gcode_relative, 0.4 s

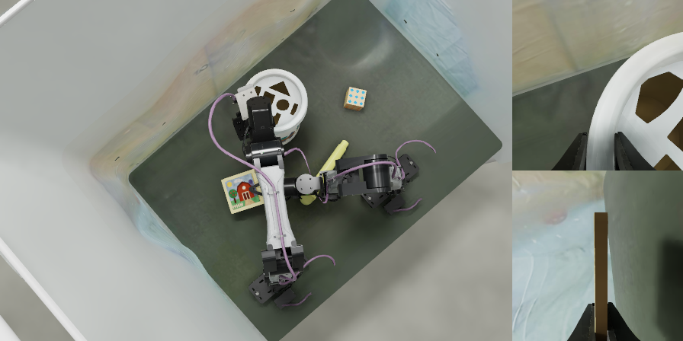R 253 122 92, 59 79 -19, -8 -18 -98, 4. L 424 5 268, 62 -19 -76, -30 -95 -1, 16. Camera 182 172 1480, 8 -7 -99, -64 -77 0

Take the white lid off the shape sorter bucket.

T1 G91 G1 X0.0 Y0.0 Z0.0 A0.0 B0.0 C0.0 S0.0
T2 G91 G1 X-0.1 Y0.1 Z0.1 A0.0 B-0.1 C-0.1 S0.0
